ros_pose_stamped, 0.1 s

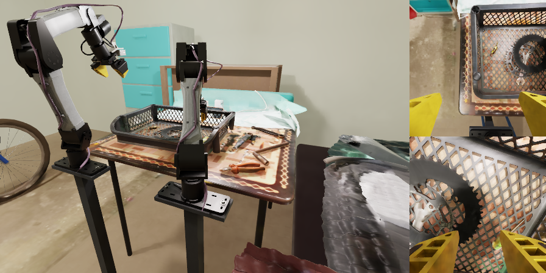R 413 -43 93, 11 3 -99, 30 -95 0, 49. L 275 283 299, 47 1 -88, 1 -100 -1, 94. Camera -414 -449 373, 85 37 -37, 40 -92 -1
right_pose: {position: {x: 0.4134, y: -0.0431, z: 0.0926}, orientation: {x: -0.986, y: -0.154, z: -0.057, w: 0.007}}
right_gripper: {position: 0.0492}
left_pose: {position: {x: 0.2748, y: 0.2825, z: 0.2985}, orientation: {x: -0.970, y: -0.004, z: -0.242, w: 0.005}}
left_gripper: {position: 0.0944}

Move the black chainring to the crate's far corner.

right_pose: {position: {x: 0.4121, y: -0.0362, z: 0.0787}, orientation: {x: -0.987, y: -0.155, z: -0.049, w: 0.012}}
right_gripper: {position: 0.0486}
